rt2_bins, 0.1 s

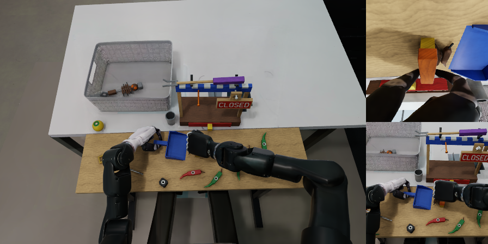R 470 -50 31, 49 -8 -87, 16 99 0, 21, tips 2 92 166, 2 133 185, -10 96 122, -27 101 119, -48 106 117. L 490 96 21, -9 -53 -84, 99 -16 0, 15, tips -4 106 163, -3 143 171, 7 109 114, 24 112 115, 42 111 114. Camera 146 -12 862, 45 2 -89, -4 -100 -4

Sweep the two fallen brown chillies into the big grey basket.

0 129 136 128 128 128 128 254 128 128 128 128 128 128 128 128 128 128 128 128 128 128 128 128 128 128 128 128 128 255 128 128 128 128 128 128 128 128 128 128 128 128 128 128 128
